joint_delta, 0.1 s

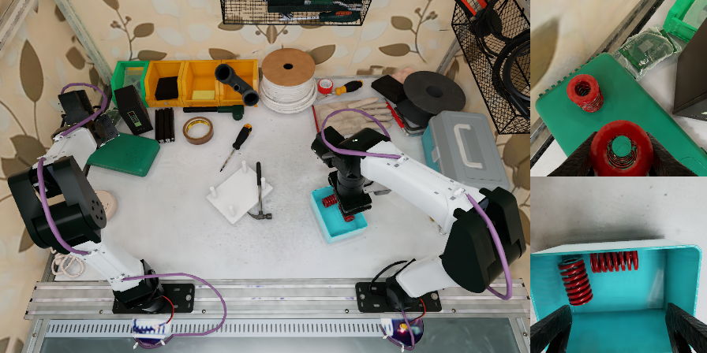R joints 35 87 67 -73 8 110, 213 -188 110, 3 -15 -99, -97 -25 0, 61. L joints 21 103 71 -16 -9 -9, 439 502 126, 58 39 -72, 56 -83 -1, 30. Camera -114 -4 840, 49 3 -87, 0 -100 -4

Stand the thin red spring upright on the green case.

R501519500499543509499 L514553515565509509490
